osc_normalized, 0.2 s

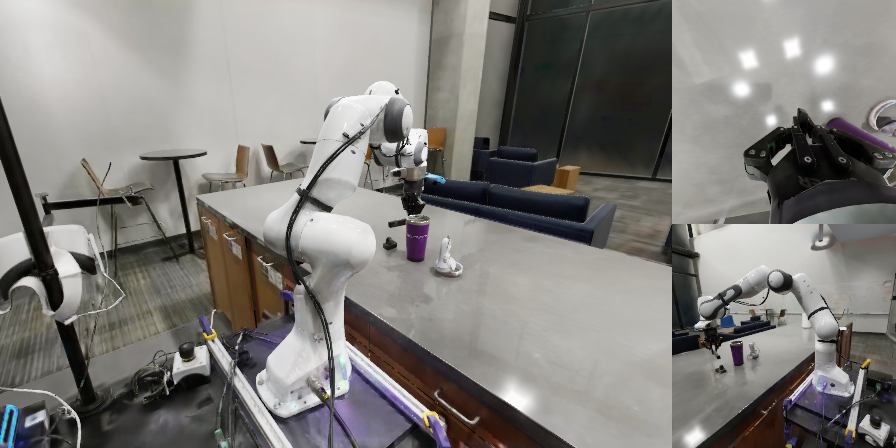R 275 -635 192, -1 0 -100, -96 27 1, 18. Camera -525 341 618, 75 -56 -34, -60 -80 -2

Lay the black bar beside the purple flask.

[-0.111, -0.137, -0.039, 0.002, 0.003, 0.077, 1.00]
